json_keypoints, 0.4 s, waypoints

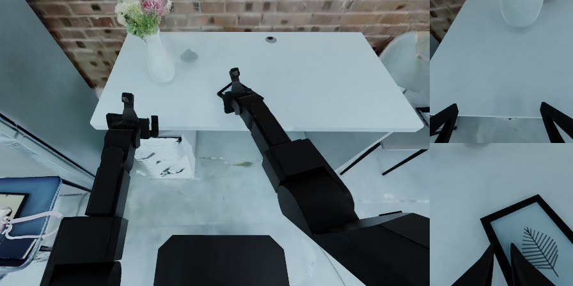R 732 -28 26, 76 26 -59, 32 -95 -1, 19. L 613 285 49, 83 12 -54, 4 -99 -14, 99. Base. Camera 217 25 561, 51 0 -86, 0 -100 0
{"right": {"points": [640.5, -59.6, 96.5, 725.6, -9.1, 25.8, 738.4, -46.5, 25.6]}, "left": {"points": [513.0, 271.2, 113.7, 615.8, 226.2, 40.4, 610.5, 344.2, 57.7]}, "base": [0.0, 0.0, 0.000]}

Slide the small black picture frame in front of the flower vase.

{"right": {"points": [628.8, -19.6, 98.7, 708.6, 36.5, 26.0, 723.7, 0.5, 25.3]}, "left": {"points": [512.2, 270.4, 112.3, 614.1, 245.4, 41.9, 610.5, 323.5, 53.4]}, "base": [-0.6, 0.0, 0.001]}
